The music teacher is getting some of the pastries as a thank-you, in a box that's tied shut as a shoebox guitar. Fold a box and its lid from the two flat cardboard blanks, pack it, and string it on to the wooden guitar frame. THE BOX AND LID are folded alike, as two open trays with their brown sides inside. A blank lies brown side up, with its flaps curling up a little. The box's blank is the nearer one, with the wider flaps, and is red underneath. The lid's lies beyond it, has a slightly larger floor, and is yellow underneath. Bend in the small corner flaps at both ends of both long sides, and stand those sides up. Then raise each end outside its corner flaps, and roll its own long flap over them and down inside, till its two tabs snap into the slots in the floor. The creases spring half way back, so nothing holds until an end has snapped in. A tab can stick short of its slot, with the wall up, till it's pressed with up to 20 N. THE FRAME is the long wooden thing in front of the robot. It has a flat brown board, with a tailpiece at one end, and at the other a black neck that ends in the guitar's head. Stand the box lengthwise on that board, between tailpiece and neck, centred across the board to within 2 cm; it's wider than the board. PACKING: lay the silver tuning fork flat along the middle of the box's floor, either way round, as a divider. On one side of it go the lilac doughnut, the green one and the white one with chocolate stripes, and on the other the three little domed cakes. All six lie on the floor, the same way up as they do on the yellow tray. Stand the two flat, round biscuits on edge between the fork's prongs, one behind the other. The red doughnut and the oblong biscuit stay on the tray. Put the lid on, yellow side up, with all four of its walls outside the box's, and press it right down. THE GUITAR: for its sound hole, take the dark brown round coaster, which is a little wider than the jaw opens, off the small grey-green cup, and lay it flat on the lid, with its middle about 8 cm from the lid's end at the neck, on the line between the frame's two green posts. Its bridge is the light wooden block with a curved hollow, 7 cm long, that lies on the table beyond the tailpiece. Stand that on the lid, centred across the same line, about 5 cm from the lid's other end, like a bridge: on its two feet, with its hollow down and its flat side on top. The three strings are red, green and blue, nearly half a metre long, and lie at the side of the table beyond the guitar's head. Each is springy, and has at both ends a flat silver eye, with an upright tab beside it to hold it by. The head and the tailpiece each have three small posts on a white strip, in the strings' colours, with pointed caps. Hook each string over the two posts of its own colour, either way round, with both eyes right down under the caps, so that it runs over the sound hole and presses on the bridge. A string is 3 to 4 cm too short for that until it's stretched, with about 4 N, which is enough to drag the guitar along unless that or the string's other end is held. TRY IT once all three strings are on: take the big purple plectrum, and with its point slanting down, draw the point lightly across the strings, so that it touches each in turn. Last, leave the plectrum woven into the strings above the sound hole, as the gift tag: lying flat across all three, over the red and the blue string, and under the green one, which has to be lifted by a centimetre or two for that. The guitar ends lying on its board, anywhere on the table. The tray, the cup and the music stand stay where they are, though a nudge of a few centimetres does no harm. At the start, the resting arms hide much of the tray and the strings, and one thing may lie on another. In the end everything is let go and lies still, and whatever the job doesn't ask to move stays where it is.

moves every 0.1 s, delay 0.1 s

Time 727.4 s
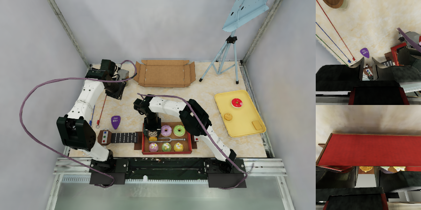C560 R484734328501596471600500502048 L438696373516593534591499459024

R499498501501500501509
R499498501501500501507
R499498501
R500497501
R500497501
R500487500
R500477500
R500464502
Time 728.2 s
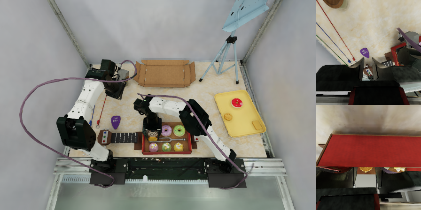C560 R484734328501596471600500502056 L438696373516593534591499459024

R499452504
R502435512503500504500
R509425515504500505500
R527437516508499503500
R541450516513497501500
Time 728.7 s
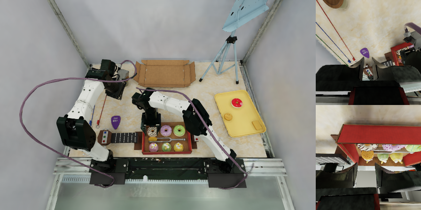C560 R483722331499596472600502501056 L438696373516593534591499459024

R546464512516495500500
R548478512519494500500
R545488516521494502500
R545494520523494503500
R528492521520495504500
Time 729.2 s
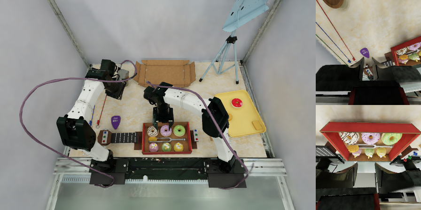C560 R501712333500599484600500502056 L438696373516593534591499459024

R527491526521495505500
R528493526523494505500
R538496524524494504500
R529492520520494503500
R527489526522495505505
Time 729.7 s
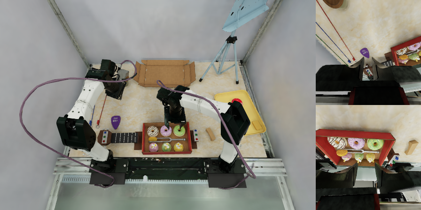C560 R516713336498600501600502504056 L438696373516593534591499459024

R529491527523494504505
R540496525524494503500
R529492522520495502500
R528489526522495503500
R528491528523494502500
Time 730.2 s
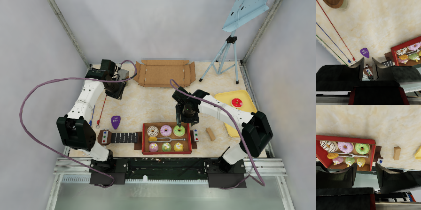C560 R529712341494598518600505507060 L438696373516593534591499459024

R539495526524494501500
R530491524521496501500
R529488527522495501500
R529490528523494501500
R538493526524494501500
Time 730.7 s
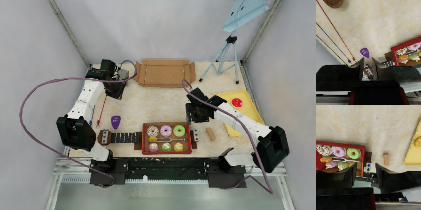C560 R542712345490593535599507510060 L438696373516593534591499459024

R530491523521495500500
R526487525522494501505
R526487527522492501505
R535491526523493501500
R527489523520494501500
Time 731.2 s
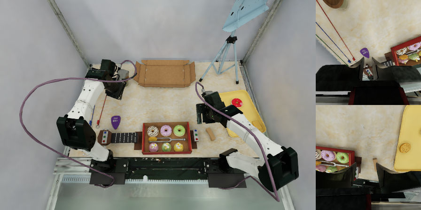C560 R556713349489585551599506512064 L438696373516593534591499459024

R523486524522491501500
R524485526523490501500
R521488523520491500500
R527486524522492500500
R526485526524490499500
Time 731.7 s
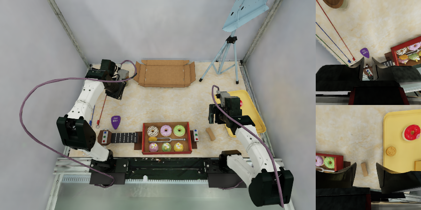C560 R571714352488576564599506511064 L438696373516593534591499459024

R520486523521490499500
R525486524523491498500
R524485526525488498500
R527492525526489498500
R530497523527490497500
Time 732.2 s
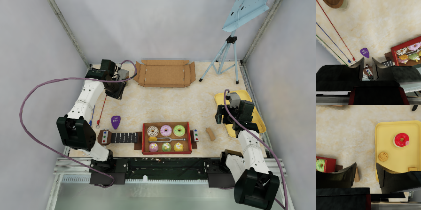C560 R582716356484564575599508514064 L438696373516593534591499459024

R521498524527488496505
R518497524527488495505
R517493524526489494500
R516489523525490493500
R514487522523491492500
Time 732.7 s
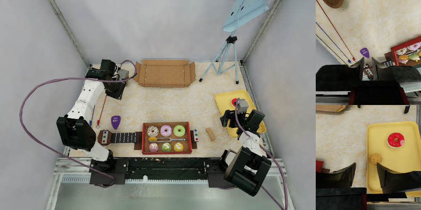C560 R591725358480551583598511517069 L438696373516593534591499459024

R512487519521492491500
R511487517519493491500
R508485515516494491500
R508485514515495492500
R508486512514495492500
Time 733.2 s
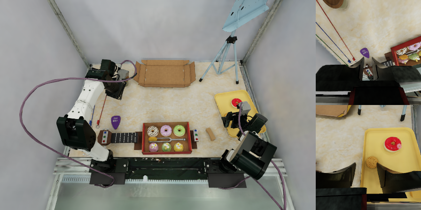C560 R594727360477541588597509522069 L438696373516593534591499459024

R509490510513496493500
R509492509512496493500
R508491510512496493500
R506488510511496493500
R505486509510496492500
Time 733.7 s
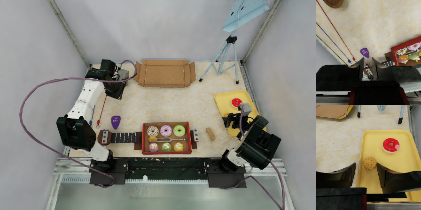C560 R596729361476536590597508523069 L438696373516593534591499459024

R503484508509497493500
R503486507508497493500
R503488506507497494500
R503488506506497494500
R503489506506498494500
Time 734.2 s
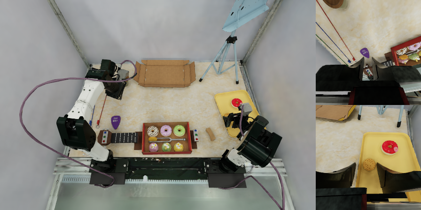C560 R596728362475533591597506524069 L438696373516593534591499459024

R503489506506498494500
R503489506506498494500
R503489506506498494500
R503489506506498494500
R503489506506498494500
R502490505505498495500
R501493504504498496500
R501495502503499498500
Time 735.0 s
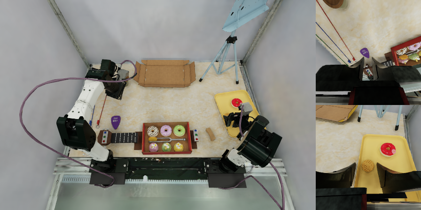C560 R597727363476531592597502525069 L438696373516593534591499459024

R501496502
R500497501
hold
hold
hold
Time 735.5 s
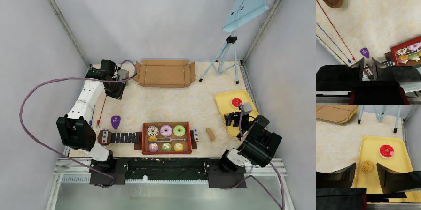C560 R597726364476529592597500525069 L438696373516593534591499459024

R499501500500507500500
R500501501500515500500
R503501501498522500500
R507498505498525500500
R514495506497527500500
R516498505496529501500
